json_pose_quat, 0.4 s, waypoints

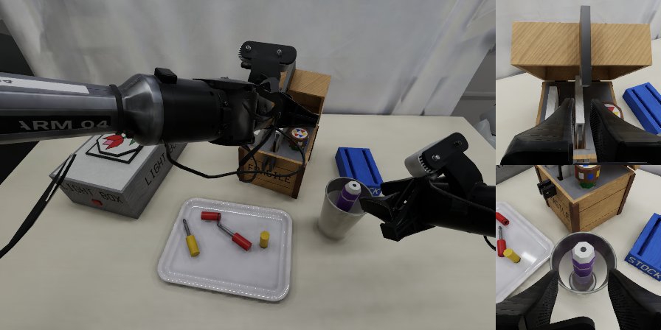R 255 -238 171, 61 42 -67, 56 -83 -1, 47. L 412 -75 237, 81 -33 -49, -38 -93 -1, 15. Camera 20 -22 492, 68 0 -73, 2 -100 1
{"right": {"position": [0.255, -0.238, 0.171], "rotation": [0.123, -0.874, -0.268, -0.387], "gripper": 0.047}, "left": {"position": [0.412, -0.075, 0.237], "rotation": [0.094, 0.847, -0.169, 0.495], "gripper": 0.015}}

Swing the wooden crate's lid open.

{"right": {"rotation": [0.121, -0.875, -0.266, -0.386]}, "left": {"position": [0.409, -0.075, 0.237], "rotation": [0.094, 0.849, -0.170, 0.492], "gripper": 0.001}}
